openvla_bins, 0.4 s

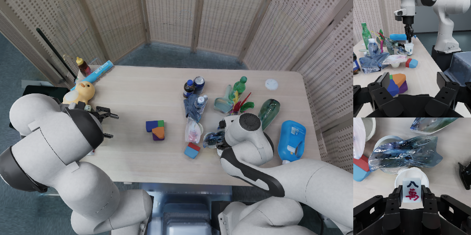R 233 138 1003, -2 38 93, 99 -14 8, 30. L -273 40 940, 94 27 20, -18 91 -37, 80. Camera 1104, 1 -37 -93

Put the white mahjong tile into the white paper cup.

128 131 136 128 128 128 0 128 128 128 128 128 128 241
